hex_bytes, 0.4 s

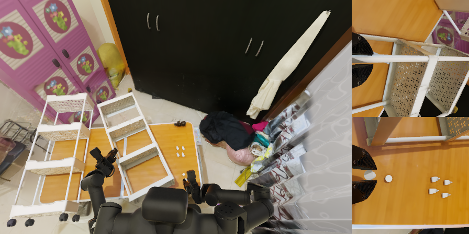R 83 1342 249, -20 85 49, 96 7 27, 17. L -445 1259 441, -5 67 74, 82 -39 41, 14. Camera 1446, 0 87 50, 100 0 0

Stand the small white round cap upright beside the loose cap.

7B28A28F179C56586EFFF800800800800800800FFF
